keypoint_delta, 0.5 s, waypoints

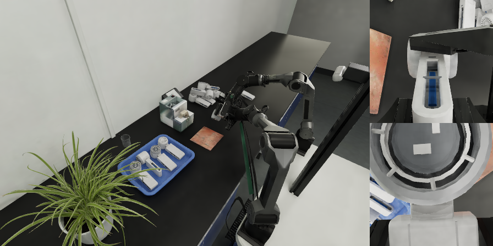R 201 694 891, -50 79 -36, 85 52 -6, 44. L 225 661 854, -30 59 75, 43 -61 66, 20. Camera 842, 0 64 77, 100 0 0

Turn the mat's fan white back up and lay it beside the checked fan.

R500500500465479503533521498 L497497500491510489509486516
